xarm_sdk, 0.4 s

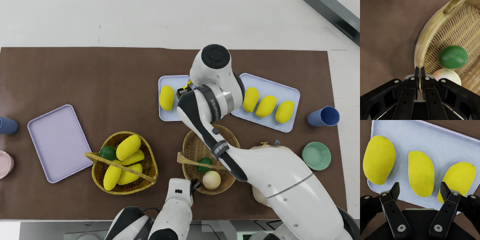R 684 -69 92, 4 9 -100, 34 -94 -8, 76. L 323 -60 75, 22 -24 -94, 63 -70 33, 6. Camera 454 -4 851, 16 -2 -99, 0 -100 2
right.set_servo_cartesian([684.4, -69.5, 92.0, -175.6, -3.7, 19.5])
right.set_gripper_position(737)
left.set_servo_cartesian([322.8, -59.7, 75.3, 160.9, 0.0, 42.2])
left.set_gripper_position(57)

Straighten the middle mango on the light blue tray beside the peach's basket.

right.set_servo_cartesian([682.8, -71.6, 91.6, -175.9, -3.6, 19.4])
right.set_gripper_position(736)
left.set_servo_cartesian([322.8, -59.6, 75.2, 160.9, 0.0, 42.2])
left.set_gripper_position(0)
